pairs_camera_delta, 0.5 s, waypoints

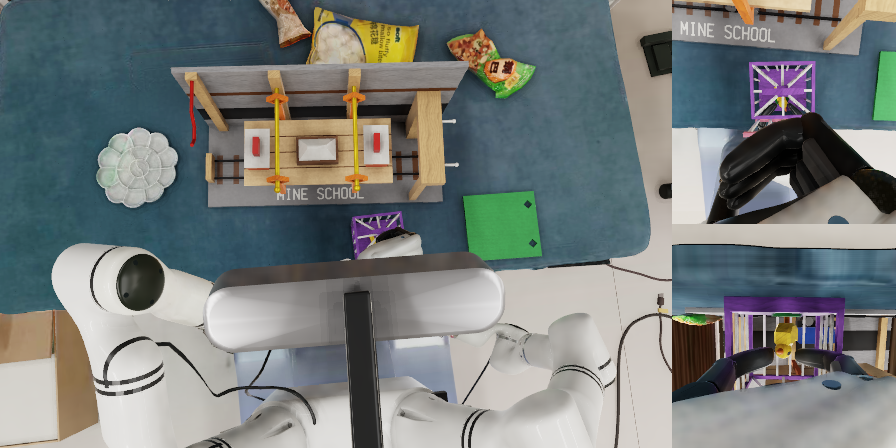R 87 54 1080, -11 -91 40, -99 12 -1, 19, tips 2 102 115, -13 121 146, -18 70 92, -34 75 80, -51 77 69. L 92 58 933, -2 -2 100, 99 -10 1, 15, tips -2 100 114, 16 117 144, 20 69 88, 37 74 78, 53 78 69. Camera 1127, 0 -15 -99

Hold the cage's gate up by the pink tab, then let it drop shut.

R: position x=+7 y=+54 z=-24 rotation rx=-0.4 ry=+0.1 rz=-0.2 grip=+7 thumb thumb_x=+0 thumb_y=+0 thumb_z=+0 index index_x=+0 index_y=+0 index_z=+0 | L: position x=+0 y=+0 z=+0 rotation rx=-0.1 ry=+0.0 rz=+0.0 grip=-15 thumb thumb_x=+0 thumb_y=+0 thumb_z=+0
